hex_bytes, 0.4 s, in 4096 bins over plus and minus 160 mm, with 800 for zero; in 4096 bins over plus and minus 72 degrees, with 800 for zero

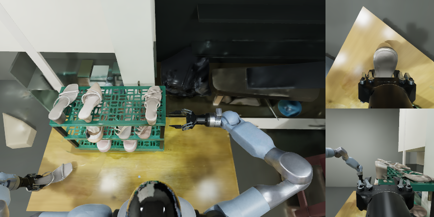R 46 877 437, -100 0 2, 2 -1 100, 69. L -724 1272 202, 28 94 19, -57 0 82, 56. Camera 1361, 1 87 49, 100 -1 0

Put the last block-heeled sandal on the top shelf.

80080080080080080052E7FE7FF7F8800800800DAC
